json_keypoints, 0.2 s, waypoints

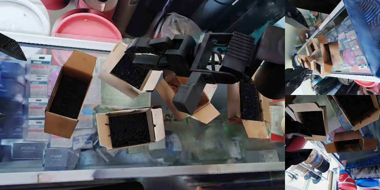R 448 -5 151, 37 57 -74, 37 64 67, 37. L 342 250 203, -4 -67 -74, 91 -33 24, 103. Camera 163 204 753, 27 -33 -90, -10 -94 31
{"right": {"points": [404.3, -72.9, 239.6, 437.7, -23.0, 131.9, 458.8, 13.1, 170.0]}, "left": {"points": [347.7, 329.8, 292.0, 398.5, 229.5, 217.6, 286.3, 270.1, 187.9]}}

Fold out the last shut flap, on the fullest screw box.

{"right": {"points": [408.0, -71.8, 224.9, 443.8, -17.3, 120.5, 465.5, 15.2, 159.5]}, "left": {"points": [347.2, 329.7, 293.3, 398.1, 229.1, 219.4, 285.9, 269.4, 189.4]}}
